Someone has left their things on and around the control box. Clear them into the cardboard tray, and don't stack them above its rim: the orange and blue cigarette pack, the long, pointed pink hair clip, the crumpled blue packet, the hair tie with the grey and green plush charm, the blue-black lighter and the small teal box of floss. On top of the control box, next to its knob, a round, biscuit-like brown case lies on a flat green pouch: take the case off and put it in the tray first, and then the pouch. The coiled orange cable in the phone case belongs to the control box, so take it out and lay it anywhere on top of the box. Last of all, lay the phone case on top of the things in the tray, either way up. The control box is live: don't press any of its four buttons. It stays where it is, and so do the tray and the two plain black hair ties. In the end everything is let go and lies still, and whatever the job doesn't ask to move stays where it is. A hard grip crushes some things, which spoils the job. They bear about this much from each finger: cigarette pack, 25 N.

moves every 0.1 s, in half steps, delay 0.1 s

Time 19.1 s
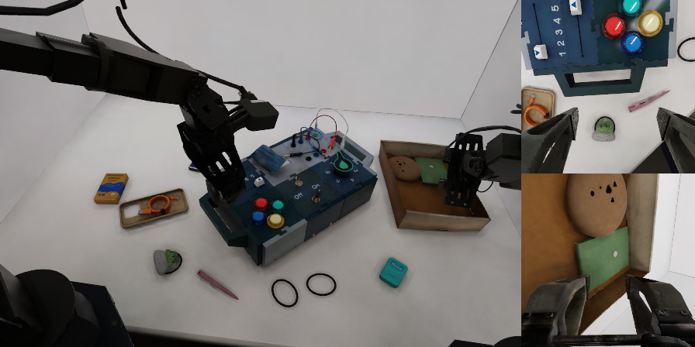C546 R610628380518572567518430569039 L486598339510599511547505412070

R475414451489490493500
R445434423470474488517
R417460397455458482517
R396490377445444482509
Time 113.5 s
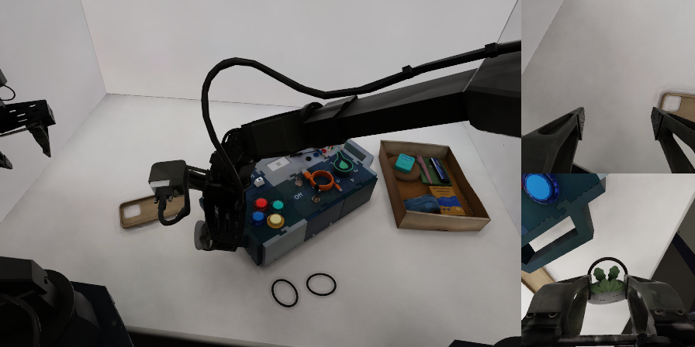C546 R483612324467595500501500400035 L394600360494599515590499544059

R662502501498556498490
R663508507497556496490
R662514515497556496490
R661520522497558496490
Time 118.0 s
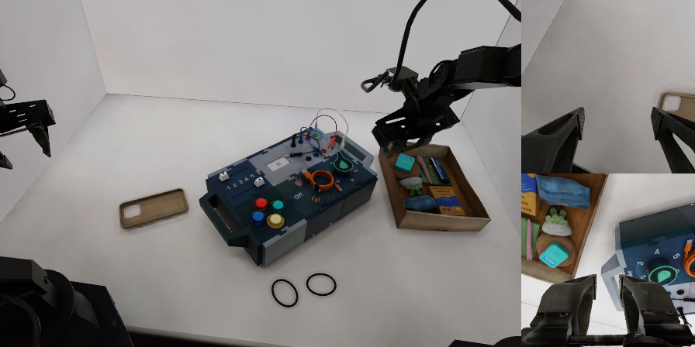C546 R565607370493595529406504465024 L394600360494599515590499544059

R353502473503444495500
R355504474503446495500
R353506478503446495500
R352506483503446495500
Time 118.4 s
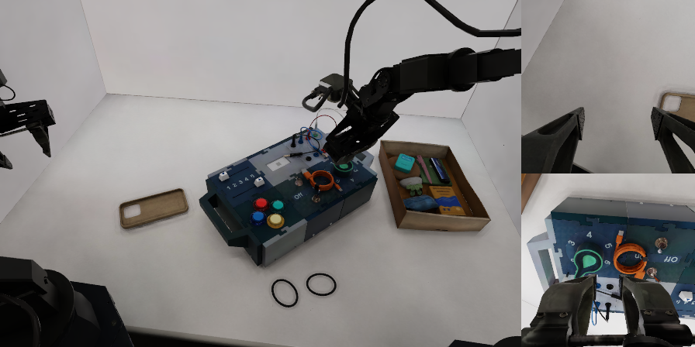C546 R539607366486595527423507436024 L394600360494599515590499544059

R352508483503446495500
R352510483503446495500
R352512483503446495500
R352512483503446495500
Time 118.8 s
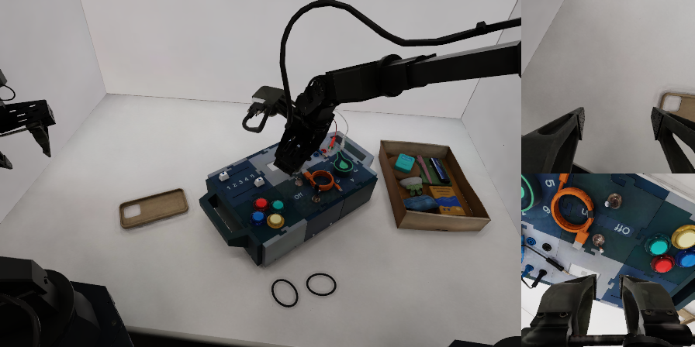C546 R513609363480595523449510415024 L394600360494599515590499544059

R350510483505446495500
R350510483503448495500
R348510481504446497500
R352518481504448497500
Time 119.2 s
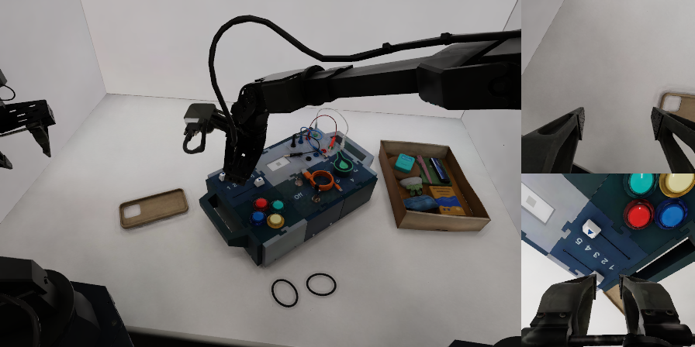C546 R486612360477596518480514403024 L394600360494599515590499544059

R352522483504448497500
R358526482504450497500
R362526481504452497500
R383526486502460500500
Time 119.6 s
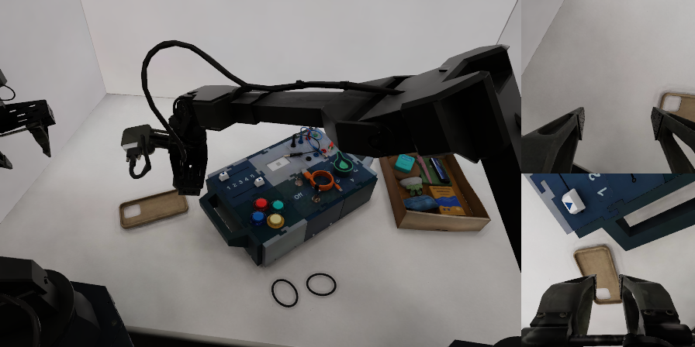C546 R461618357475596512513515402024 L394600360494599515590499544059

R403528488502466500500
R439540495502480502500
R465550499502488502500
R482530503501494504500
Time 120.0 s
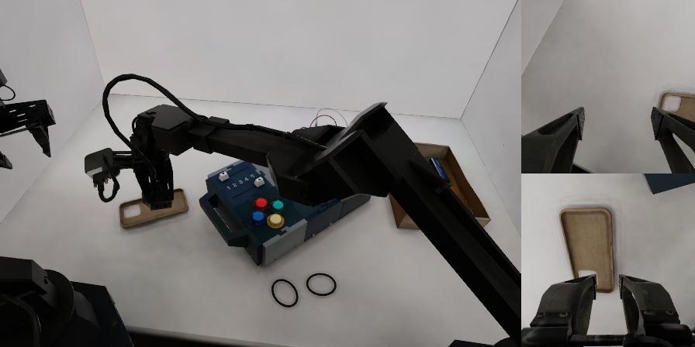C546 R446627354475597508530515406024 L394600360494599515590499544059

R488504504
R491484505
R495484507
R495484505
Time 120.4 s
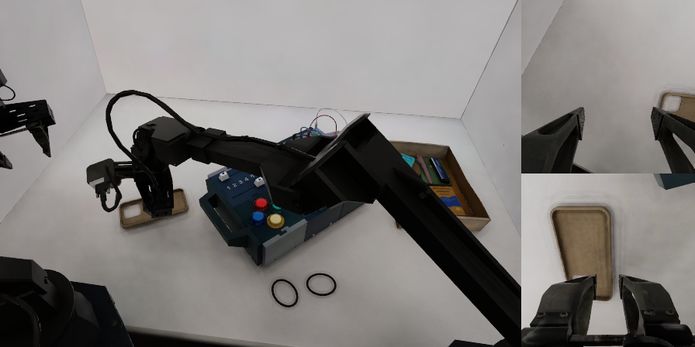C546 R445632354475597507532515406024 L394600360494599515590499544059

R497484507
R497484505
R497484507
R497484507
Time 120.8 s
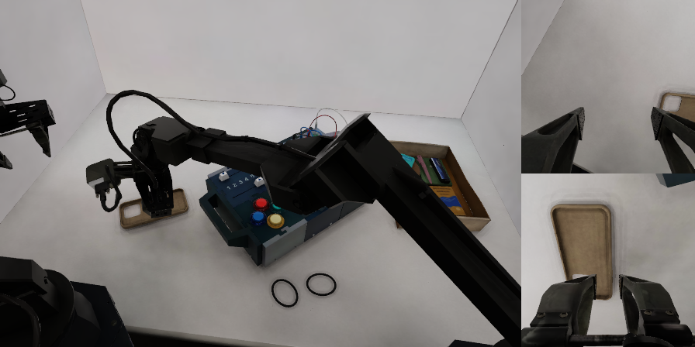C546 R445631354474596507532515407024 L394600360494599515590499544059

R497486507
R499486504
R498490502
R500492502
hold
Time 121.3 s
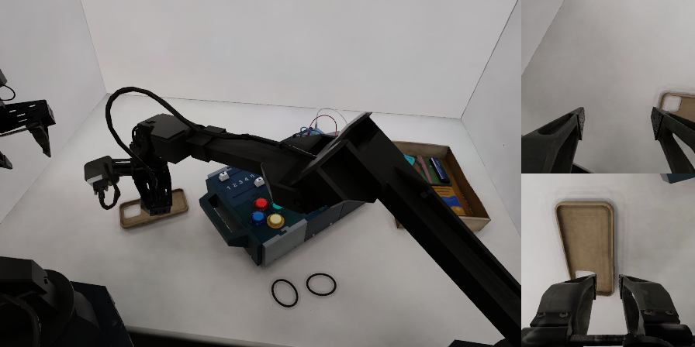C546 R444630354473596507532516407024 L394600360494599515590499544059

hold
hold
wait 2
R500526498500502498500
R502548500
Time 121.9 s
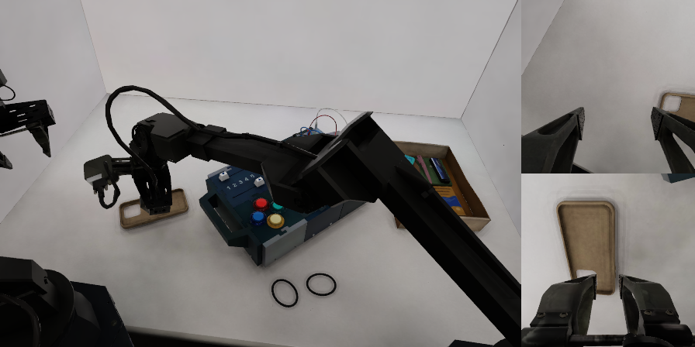C546 R444629355473596508532516407024 L394600360494599515590499544059

R504564499
R507576495
R509568495497502494500
R509560493
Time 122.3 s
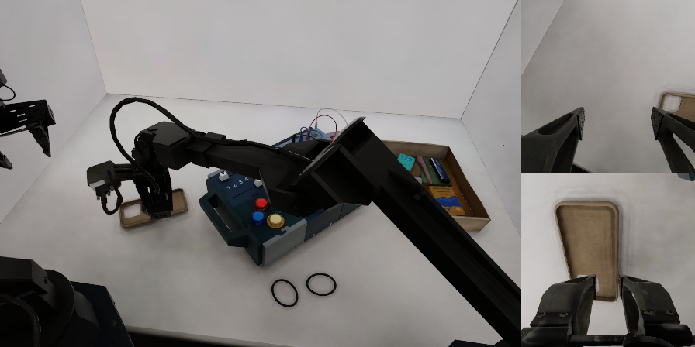C546 R443634356472595509532518407024 L394600360494599515590499544059

R511548492497502494500
R507536493
R509534491497502496500
R511534492
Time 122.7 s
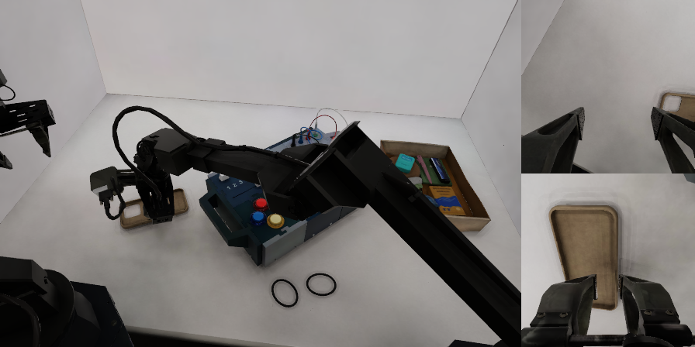C546 R443637356472595510531519407024 L394600360494599515590499544059

R511532492495502495500
R509528493495502495500
R507524493
R502510500
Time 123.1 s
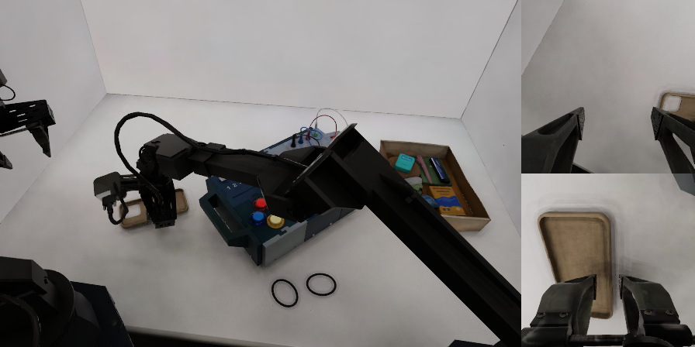C546 R445640355474596508531517406024 L394600360494599515590499544059

hold
hold
hold
hold
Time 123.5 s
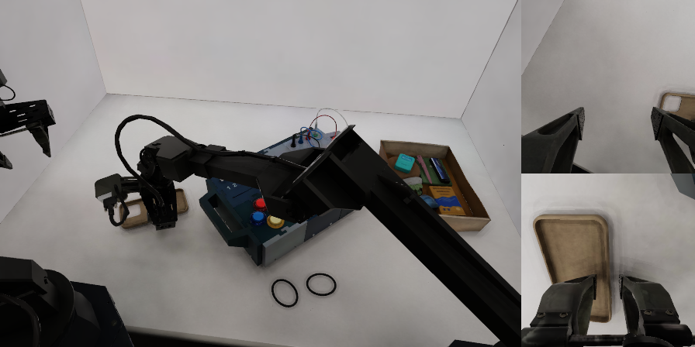C546 R445641355474596508531516406024 L394600360494599515590499544059

hold
hold
R498498500500500500476
R498500500500500500476
R502500500500500500489
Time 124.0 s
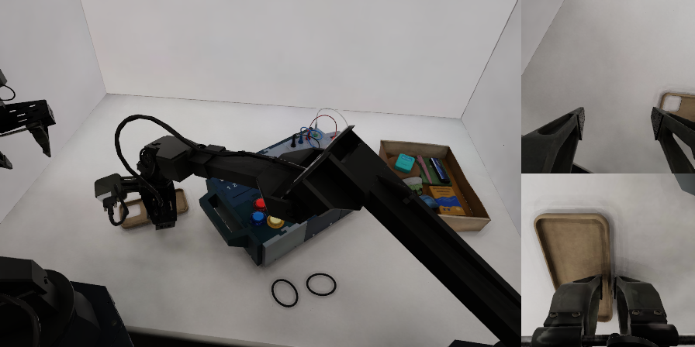C546 R444641355474596508531517406007 L394600360494599515590499544059

hold
hold
R504502497
R502502498
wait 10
R500468498
R500438498
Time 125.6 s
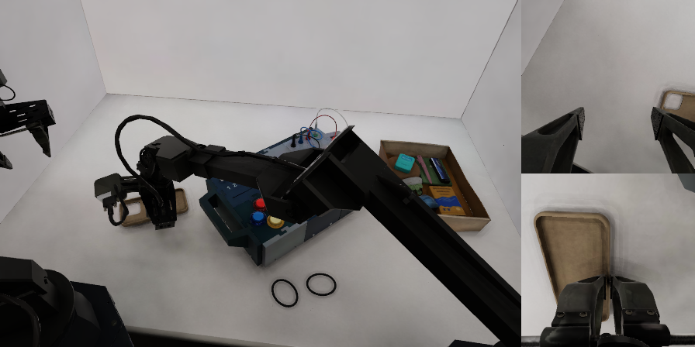C546 R445641355474596508531516406004 L394600360494599515590499544059

R505388505502502502497
R506348515505506503497
R532336526505516505497
R555342533505524505497
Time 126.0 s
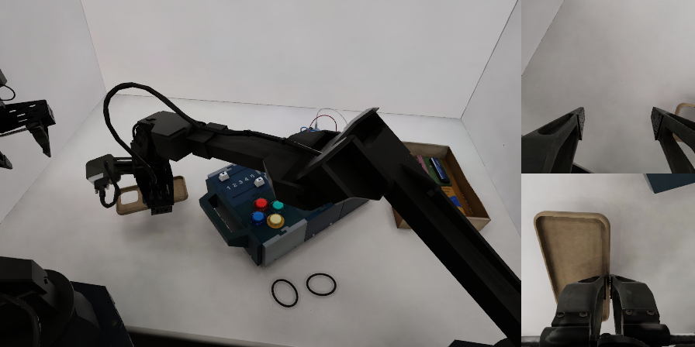C546 R447626354476597507530514406004 L394600360494599515590499544059

R590372548505536503497
R617400556505544503497
R631424556506548501497
R635432554507550503497
